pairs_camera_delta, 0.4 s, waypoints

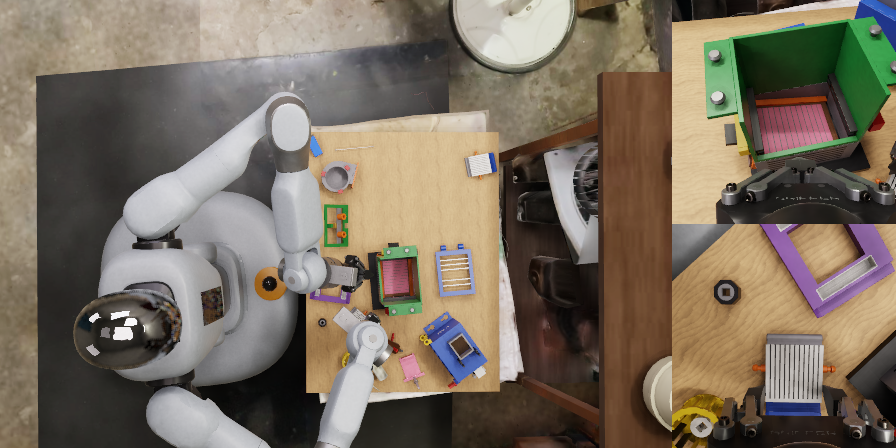R 73 279 1960, 0 4 100, 65 -76 2, 54. L 92 132 1882, 56 8 83, -12 99 -2, 0. Camera 1992, 2 -1 -100

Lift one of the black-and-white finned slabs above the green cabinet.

R: position x=+1 y=-1 z=-2 rotation rx=+0.0 ry=+0.1 rz=+0.5 grip=+13 | L: position x=-13 y=+21 z=+8 rotation rx=+0.3 ry=-0.5 rz=+6.5 grip=+41
